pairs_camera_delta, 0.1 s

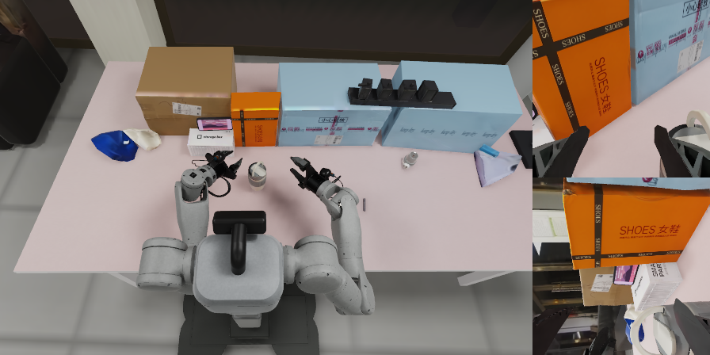R 104 -52 1236, -65 -56 51, 10 60 80, 81. L -124 -89 1255, 53 -45 71, 78 60 -20, 54. Camera 1276, 2 -48 -88

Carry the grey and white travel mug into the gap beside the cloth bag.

R: position x=+11 y=+0 z=+0 rotation rx=-0.1 ry=+0.7 rz=+1.3 grip=+1 | L: position x=+0 y=+0 z=+0 grip=+1
